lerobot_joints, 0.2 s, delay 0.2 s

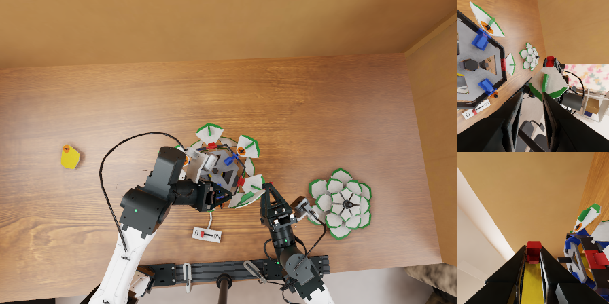R joints 32 36 23 18 18 98, 270 -141 312, 97 23 11, 6 18 -98, 19. L joints -27 94 103 -72 51 -22, 265 -24 330, -6 -82 -57, -25 -54 80, 30. Camera 271 -28 1115, 12 -2 -99, -4 -100 1
{"right_j1.pos": 32.4, "right_j2.pos": 36.0, "right_j3.pos": 23.3, "right_j4.pos": 17.5, "right_j5.pos": 18.4, "right_j6.pos": 98.0, "right_grip.pos": 20, "left_j1.pos": -26.7, "left_j2.pos": 94.2, "left_j3.pos": 103.5, "left_j4.pos": -71.8, "left_j5.pos": 50.5, "left_j6.pos": -22.2, "left_grip.pos": 31}

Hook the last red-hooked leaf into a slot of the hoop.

{"right_j1.pos": 45.5, "right_j2.pos": 37.6, "right_j3.pos": 19.5, "right_j4.pos": 31.0, "right_j5.pos": 40.2, "right_j6.pos": 99.3, "right_grip.pos": 0, "left_j1.pos": -25.1, "left_j2.pos": 96.7, "left_j3.pos": 107.3, "left_j4.pos": -74.5, "left_j5.pos": 63.1, "left_j6.pos": -21.3, "left_grip.pos": 30}
